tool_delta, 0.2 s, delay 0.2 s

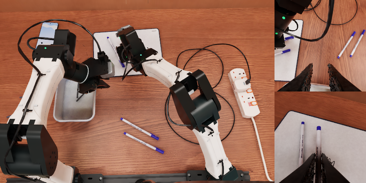R -51 848 522, -29 69 67, 91 -1 40, 8. L -105 727 309, 64 77 5, 10 -2 -99, 23. Camera 905, 0 93 35, 100 0 0

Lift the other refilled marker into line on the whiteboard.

R504495529503503499494 L500500500500500500501
